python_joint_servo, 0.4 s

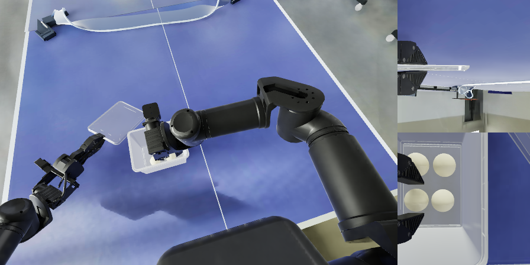R joints -82 -16 99 -94 -157 6 -76, 405 58 43, 12 1 -99, 1 -100 -1, 47. L joints -28 69 -53 -79 144 29 -23, 541 302 61, 70 -68 -22, 16 -15 97, 9. Camera 148 12 747, 41 -12 -91, -27 -96 0
right.servo_j([-1.427, -0.271, 1.721, -1.636, -2.746, 0.103, -1.324])
right.gripper.move(0.047)
left.servo_j([-0.482, 1.206, -0.920, -1.375, 2.511, 0.502, -0.403])
left.gripper.move(0.009)

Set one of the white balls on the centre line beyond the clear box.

right.servo_j([-1.430, -0.253, 1.769, -1.604, -2.753, 0.103, -1.278])
right.gripper.move(0.035)
left.servo_j([-0.501, 1.222, -0.932, -1.412, 2.533, 0.482, -0.225])
left.gripper.move(0.023)
